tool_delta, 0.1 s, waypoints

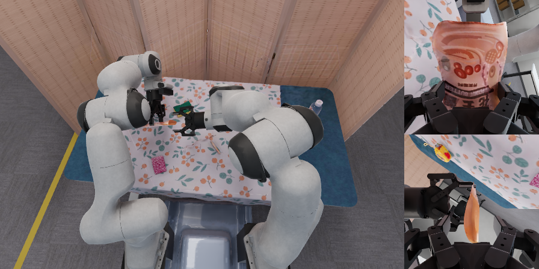R -124 912 604, -93 33 13, 7 53 -84, 65. L -218 949 622, 7 53 -84, -37 -77 -52, 74. Camera 1105, 0 86 51, 100 0 0

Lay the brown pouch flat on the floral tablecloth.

R505499515499503500501 L500500500501500499490
